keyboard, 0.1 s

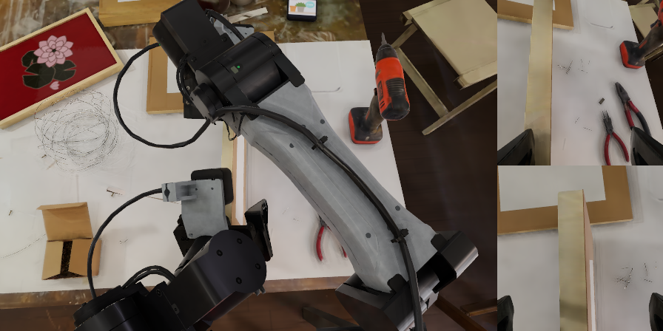R -28 467 287, -2 86 51, 100 3 -2, 89. L -12 456 98, 29 63 72, 92 -38 -4, 65. Camera 702, 0 94 34, 100 0 0

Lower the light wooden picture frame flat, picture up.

R> f2 l1 L> x1
